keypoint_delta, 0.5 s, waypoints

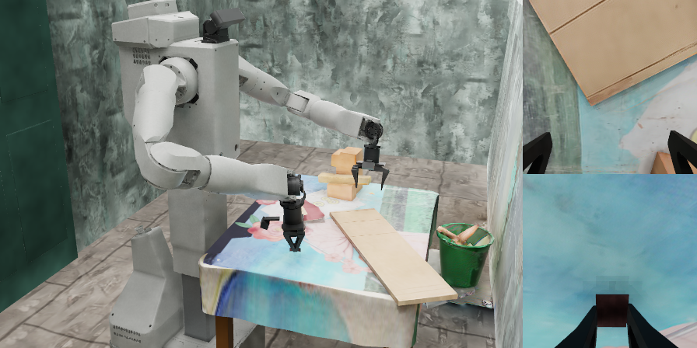R 106 842 1628, 7 100 0, 6 -1 100, 23. L 406 778 1998, -6 98 -20, -96 1 29, 90. Base. Head 0 54. Camera 883, 0 34 94, 100 0 0

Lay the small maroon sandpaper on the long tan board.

R540495503490500502505501490 L500500500504500499496500501 B500500498
